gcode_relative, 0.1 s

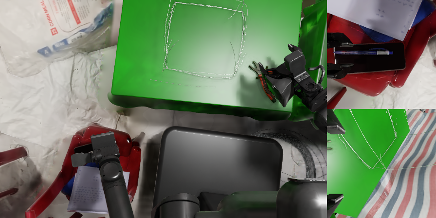R 480 -113 132, 75 33 -57, 50 -84 18, 104. L 123 506 -148, -3 20 -98, 98 19 1, 34. Camera 228 262 1165, 6 0 -100, 0 -100 0

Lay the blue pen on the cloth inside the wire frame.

T1 G91 G1 X-9.9 Y-2.8 Z-15.2 A-1.3 B3.4 C2.2 S104.5
T2 G91 G1 X0.0 Y0.0 Z0.0 A0.0 B0.0 C0.0 S33.6
